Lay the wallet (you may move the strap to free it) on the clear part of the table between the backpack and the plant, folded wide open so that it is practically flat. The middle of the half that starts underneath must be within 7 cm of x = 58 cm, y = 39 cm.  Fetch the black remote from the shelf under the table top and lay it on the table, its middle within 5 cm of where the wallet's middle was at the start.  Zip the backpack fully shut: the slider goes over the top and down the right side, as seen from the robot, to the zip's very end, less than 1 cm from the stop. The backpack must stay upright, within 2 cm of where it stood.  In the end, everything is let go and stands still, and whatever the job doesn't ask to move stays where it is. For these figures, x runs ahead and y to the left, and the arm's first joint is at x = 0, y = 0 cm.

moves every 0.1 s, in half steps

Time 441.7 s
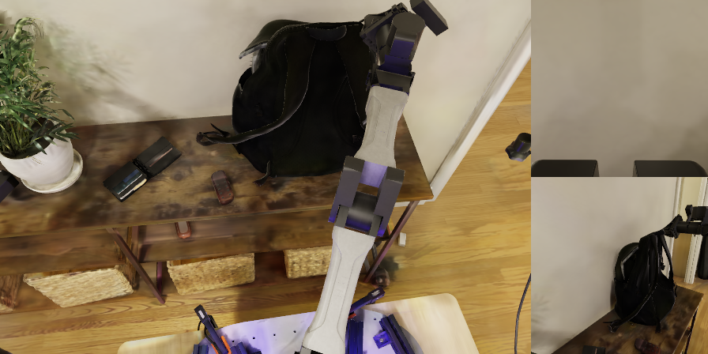C557 R560647456501499600571570500002

R540554512499510513498
R536552511501510514498
R530548511499508513498
R526544510499508507498
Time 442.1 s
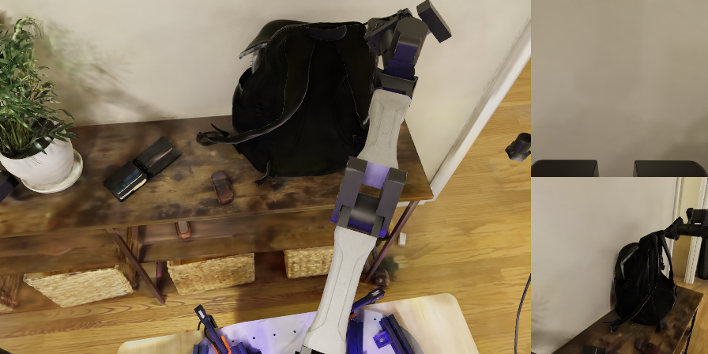C557 R563649456503499600567574499002

R523540510499508504498
R523538510499508501498
R523538510499508501498
R523538510499508501498
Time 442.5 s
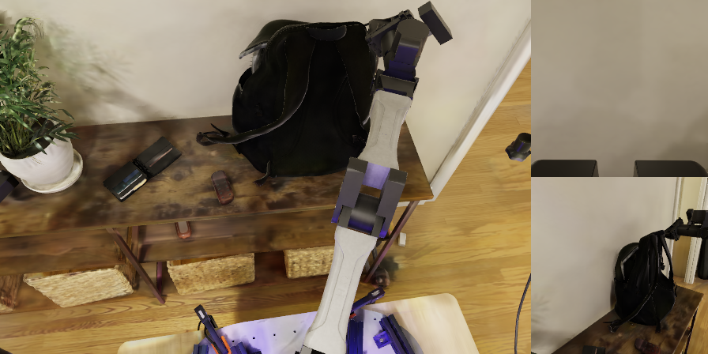C557 R564651456504499600567575499002

R517534508499508501498
R514524505500506500498
R503510503
R499504501
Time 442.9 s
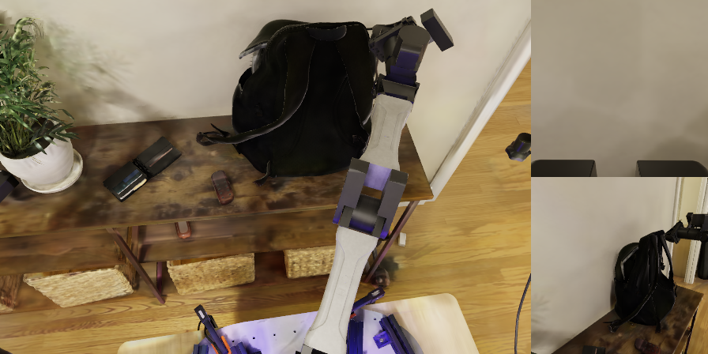C557 R567655456506500600566575496003

hold
R497496500
R497492500
R497490500
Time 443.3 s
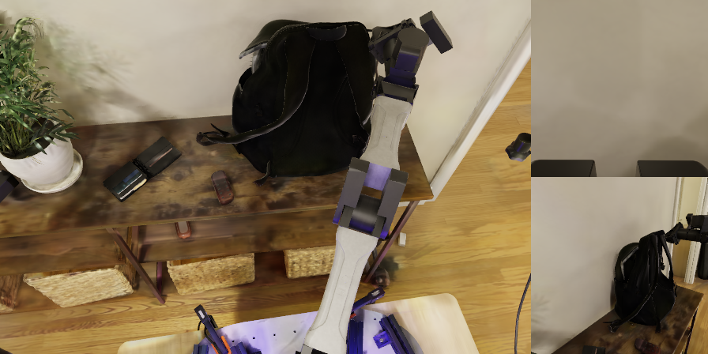C557 R567656457507500600566575496003

R497490500
R497490500
R497490500
R497490500
R497490500
R497490500
R497490500
R497492500
R497492500
R497492500
R497492500
R497490500
R501498501502500504497
R507504501502502507497
R511508502503502511497
R516514503504504514497
R519520503504504517497
R521526503504504520497
